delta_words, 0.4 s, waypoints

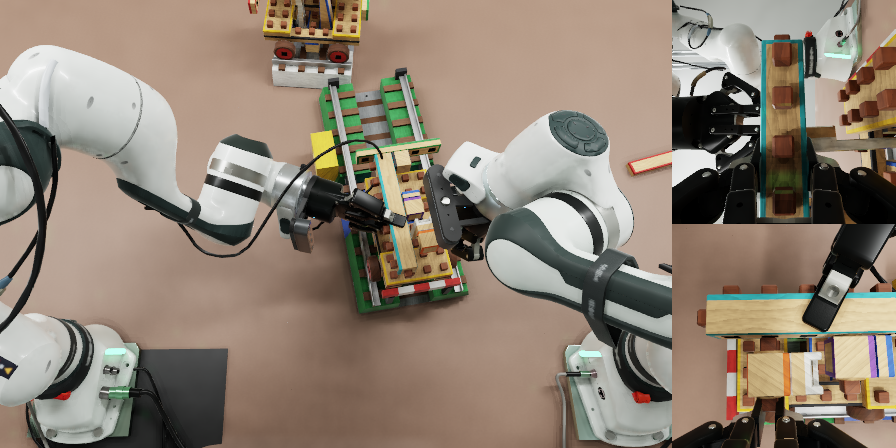R 185 823 281, -24 97 -3, -16 -1 99, 13. L 103 822 308, 94 -1 -34, 1 100 1, 32. Camera 1035, -1 94 35, 100 1 0

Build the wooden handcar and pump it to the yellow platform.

R left 5 tipaway 0 close 13 L right 0 tipaway 0 close 32
